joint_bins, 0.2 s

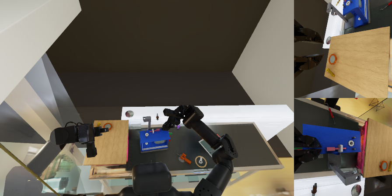R joints -79 -48 66 -93 -19 34 83, 505 -143 197, -6 49 -87, 99 13 0, 3. L joints -115 84 -88 -120 -17 -46 -67, 435 279 314, 57 -16 -81, -1 98 -20, 31. Camera -85 24 1179, 68 -4 -73, -3 -100 2

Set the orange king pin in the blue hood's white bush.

121 126 128 132 134 126 134 6 128 128 128 128 128 128 128 77
